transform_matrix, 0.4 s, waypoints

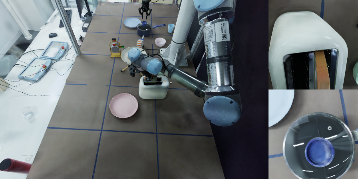R 307 -372 217, 1 0 -100, -98 19 0, 40. L 262 450 212, -41 -23 -88, 6 -97 23, 11. Camera 371 1121 1008, 1 -57 -82, -100 -4 1
right matrix: -0.190 -0.982 0.005 0.307 -0.982 0.190 0.001 -0.372 -0.002 -0.005 -1.000 0.217; gripper: 0.040
left matrix: 0.911 0.058 -0.409 0.262 -0.042 -0.972 -0.232 0.450 -0.411 0.229 -0.883 0.212; gripper: 0.011

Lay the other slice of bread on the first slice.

right matrix: -0.190 -0.982 0.005 0.307 -0.982 0.190 0.001 -0.372 -0.002 -0.005 -1.000 0.218
left matrix: 0.913 0.066 -0.403 0.264 -0.025 -0.976 -0.217 0.460 -0.407 0.208 -0.889 0.274; gripper: 0.010
